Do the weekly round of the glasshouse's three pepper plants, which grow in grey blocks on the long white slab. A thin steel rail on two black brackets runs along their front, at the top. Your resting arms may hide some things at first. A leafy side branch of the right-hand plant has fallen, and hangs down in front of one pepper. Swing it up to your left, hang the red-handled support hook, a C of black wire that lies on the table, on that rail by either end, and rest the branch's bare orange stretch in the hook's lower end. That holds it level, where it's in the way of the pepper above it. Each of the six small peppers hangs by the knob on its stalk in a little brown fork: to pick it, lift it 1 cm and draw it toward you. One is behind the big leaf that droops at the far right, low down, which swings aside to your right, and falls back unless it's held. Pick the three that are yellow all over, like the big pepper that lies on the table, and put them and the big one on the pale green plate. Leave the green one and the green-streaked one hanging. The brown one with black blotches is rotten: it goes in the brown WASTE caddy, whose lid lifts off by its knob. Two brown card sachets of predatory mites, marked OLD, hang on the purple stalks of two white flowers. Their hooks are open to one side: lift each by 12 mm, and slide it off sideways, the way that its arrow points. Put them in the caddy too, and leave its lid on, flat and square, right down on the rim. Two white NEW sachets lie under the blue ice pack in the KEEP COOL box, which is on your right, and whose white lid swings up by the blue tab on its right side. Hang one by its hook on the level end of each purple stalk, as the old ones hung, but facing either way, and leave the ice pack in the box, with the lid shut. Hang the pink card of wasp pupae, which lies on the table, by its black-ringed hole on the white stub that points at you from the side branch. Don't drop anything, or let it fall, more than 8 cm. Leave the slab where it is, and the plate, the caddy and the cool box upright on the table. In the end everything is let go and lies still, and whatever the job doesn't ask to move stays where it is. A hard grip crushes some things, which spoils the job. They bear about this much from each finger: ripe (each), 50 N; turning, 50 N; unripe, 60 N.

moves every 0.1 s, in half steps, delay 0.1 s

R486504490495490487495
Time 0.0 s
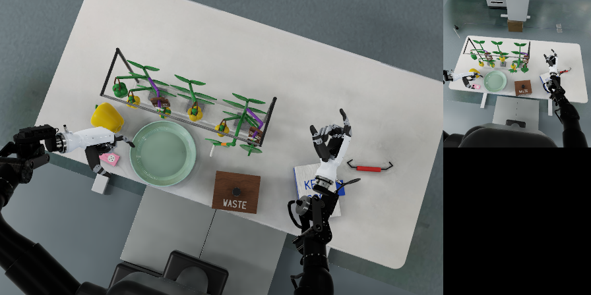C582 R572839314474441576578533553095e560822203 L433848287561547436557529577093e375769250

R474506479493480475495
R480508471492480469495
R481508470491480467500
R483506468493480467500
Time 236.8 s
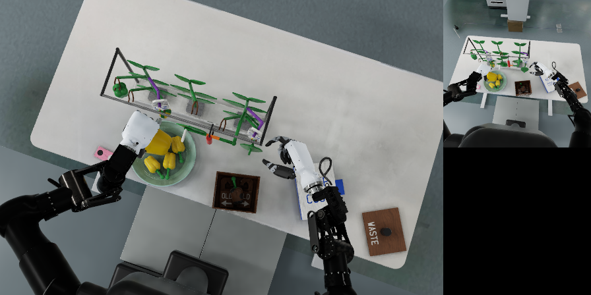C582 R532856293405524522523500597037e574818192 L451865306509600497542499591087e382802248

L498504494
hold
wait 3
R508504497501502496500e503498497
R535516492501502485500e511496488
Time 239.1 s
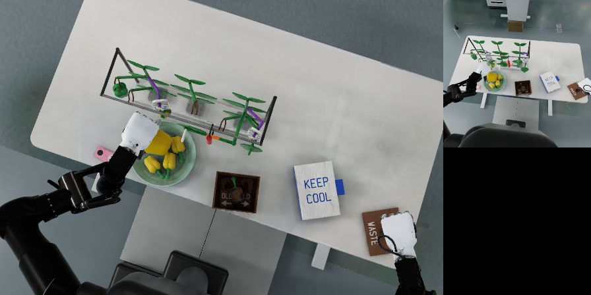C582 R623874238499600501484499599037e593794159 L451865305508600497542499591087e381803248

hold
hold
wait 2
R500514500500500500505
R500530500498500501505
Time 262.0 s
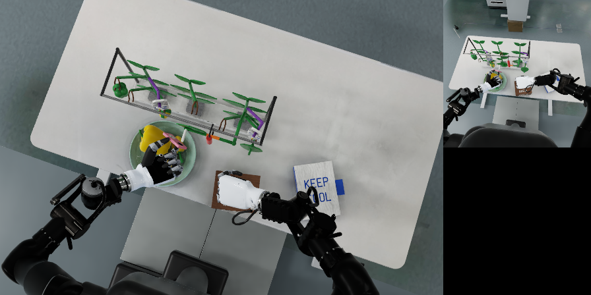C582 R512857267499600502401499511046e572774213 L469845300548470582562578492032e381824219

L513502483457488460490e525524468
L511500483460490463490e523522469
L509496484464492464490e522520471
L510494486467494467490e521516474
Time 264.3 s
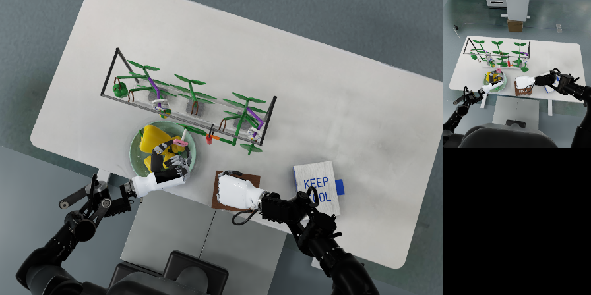C582 R512857267499600502401499511046e572774213 L474843297532500595592523469032e387830215

L498498513
L503498508499500498490
L504500507496500493490
L506500506496502489490e501496515
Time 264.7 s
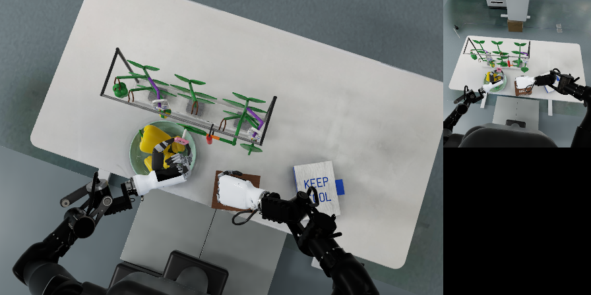C582 R512857267499600502401499511046e572774213 L474843298531500595592522469032e386828218

L506500506496502489490e500496517
L503500509497500491490
L504500507497500491490
L506500504498500494490
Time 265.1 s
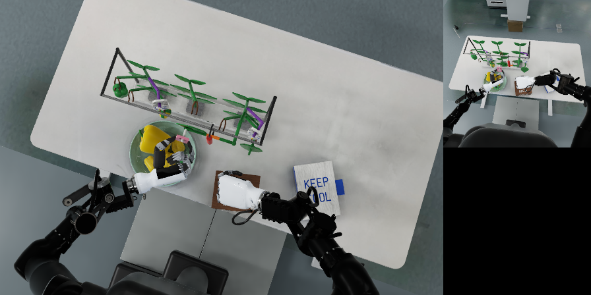C582 R512857267499600502401499511046e572774213 L475843300532500595594514469032e386828220

L506500504497500491490
L508502504495502487490
L505502502496502489490e506500511
L503500501498500494490
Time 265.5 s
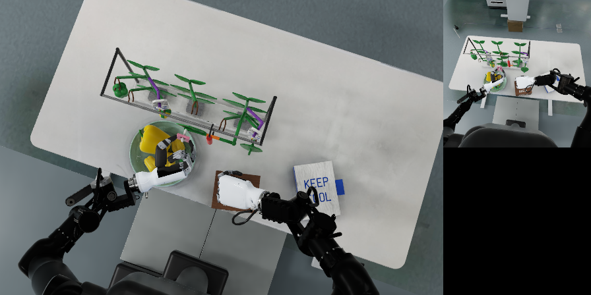C582 R512857267499600502401499511046e572774213 L476843300532500595595507468032e388829220

hold
hold
hold
L500500500500502500521
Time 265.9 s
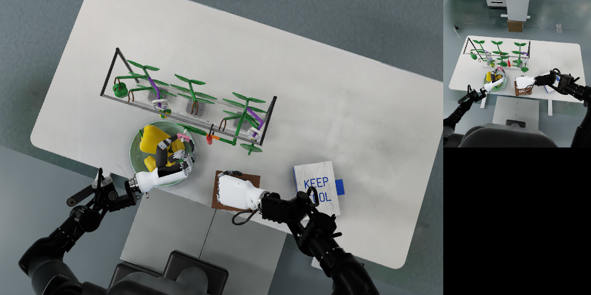C582 R512857267499600502401499511046e572774213 L477843300532500595595505468032e388829221

L500500500500502500521
L502500499500500500510
hold
hold
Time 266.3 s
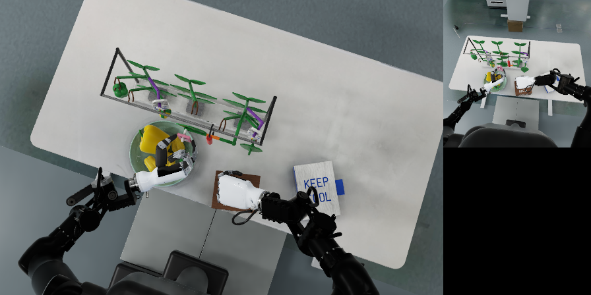C582 R512857267499600502401499511046e572774213 L476843301532500595595506468042e388829221

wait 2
L497500492
L495500487
L492502484
L493502486
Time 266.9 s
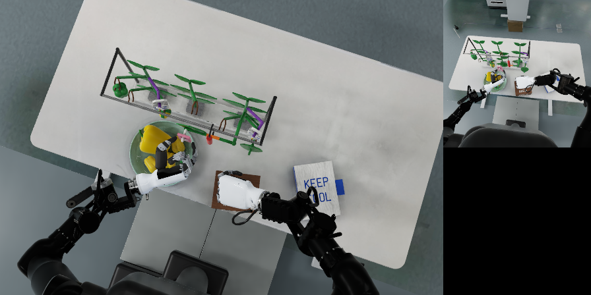C582 R512857267499600502401499511046e572774213 L476843299532500595595505468042e388829220

L494502487
L496502489
L495502491
L495502491
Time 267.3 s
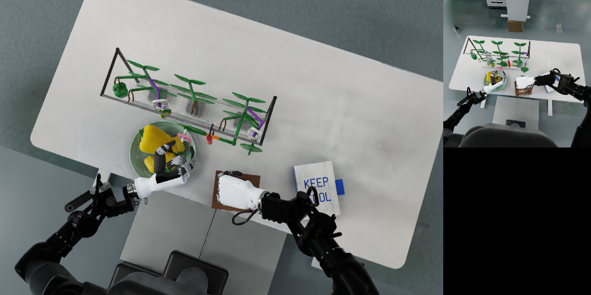C582 R512857267499600502401499511046e572774213 L475843296532500595595505468042e386829218

L495500491
L496500493
L496500493
L496500493
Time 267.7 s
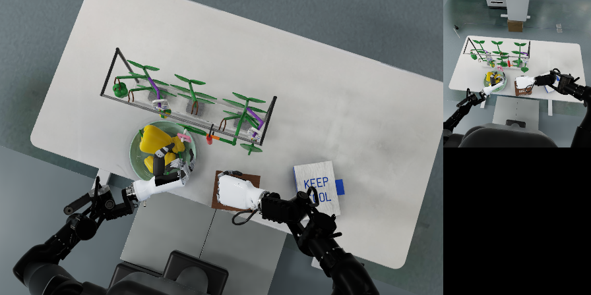C582 R512857267499600502401499511046e572774213 L475843294532500595595505468042e385828217

L496502493
L496502493
L496500493
L496500493
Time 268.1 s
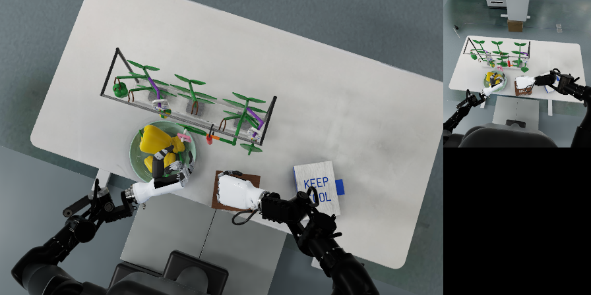C582 R512857267499600502401499511046e572774213 L474843293532500595595505468042e385828215

L496500493
L496500493
L496500493
L497502497
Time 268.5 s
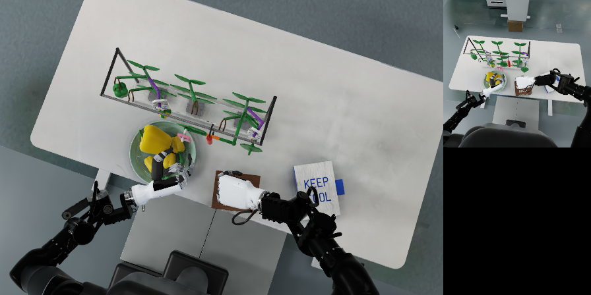C582 R512857267499600502401499511046e572774213 L474843291532500595595505468042e384828214

hold
hold
hold
hold
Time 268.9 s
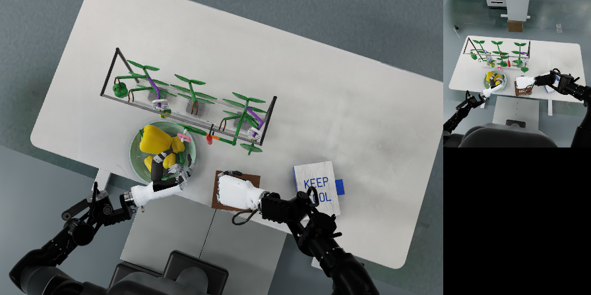C582 R512857267499600502401499511046e572774213 L474843291532500595595505468042e384828214

hold
hold
hold
hold
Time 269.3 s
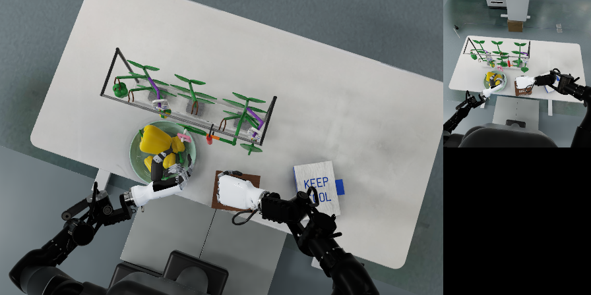C582 R512857267499600502401499511046e572774213 L474843291532500595595505468042e383828214

hold
hold
hold
hold
